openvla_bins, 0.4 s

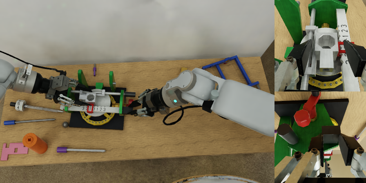R -27 67 947, -67 26 69, -7 91 -42, 26. L -174 21 946, 85 26 46, -6 91 -41, 53. Camera 1214, 0 -41 -91

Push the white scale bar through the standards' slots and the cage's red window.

128 128 128 128 128 128 1 105 121 115 128 128 128 138
